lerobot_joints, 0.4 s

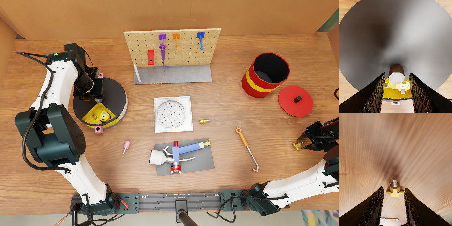R joints -52 117 79 -64 -2 11, 199 -498 32, -9 19 -98, -90 -43 0, 34. L joints 10 121 99 -68 0 7, 398 320 85, -1 -1 -100, 6 -100 1, 40. Camera 68 26 801, 34 0 -94, -3 -100 -1
{"right_j1.pos": -52.1, "right_j2.pos": 117.0, "right_j3.pos": 78.9, "right_j4.pos": -63.9, "right_j5.pos": -2.4, "right_j6.pos": 11.4, "right_grip.pos": 35, "left_j1.pos": 10.3, "left_j2.pos": 121.2, "left_j3.pos": 99.1, "left_j4.pos": -68.4, "left_j5.pos": 0.1, "left_j6.pos": 7.1, "left_grip.pos": 41}

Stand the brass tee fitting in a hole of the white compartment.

{"right_j1.pos": -51.8, "right_j2.pos": 118.1, "right_j3.pos": 75.8, "right_j4.pos": -61.1, "right_j5.pos": -2.4, "right_j6.pos": 11.5, "right_grip.pos": 32, "left_j1.pos": 10.2, "left_j2.pos": 121.6, "left_j3.pos": 95.2, "left_j4.pos": -65.2, "left_j5.pos": -0.2, "left_j6.pos": 6.9, "left_grip.pos": 38}
